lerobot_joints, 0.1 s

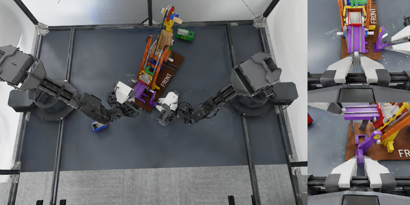R joints 22 26 36 74 -50 -30, -36 -22 36, 45 74 -50, 85 -53 -2, 10. L joints -25 9 32 58 58 -119, -25 94 94, 58 -37 -72, -54 -84 0, 11. Camera -319 -13 968, 30 1 -95, -2 -100 -1
{"right_j1.pos": 21.7, "right_j2.pos": 25.6, "right_j3.pos": 36.4, "right_j4.pos": 74.2, "right_j5.pos": -49.6, "right_j6.pos": -30.4, "right_grip.pos": 16, "left_j1.pos": -25.1, "left_j2.pos": 9.0, "left_j3.pos": 32.0, "left_j4.pos": 58.0, "left_j5.pos": 58.2, "left_j6.pos": -119.1, "left_grip.pos": 17}

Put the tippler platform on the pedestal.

{"right_j1.pos": 21.7, "right_j2.pos": 25.6, "right_j3.pos": 36.4, "right_j4.pos": 74.2, "right_j5.pos": -49.6, "right_j6.pos": -30.4, "right_grip.pos": 0, "left_j1.pos": -25.1, "left_j2.pos": 10.2, "left_j3.pos": 30.1, "left_j4.pos": 57.2, "left_j5.pos": 58.9, "left_j6.pos": -118.9, "left_grip.pos": 0}
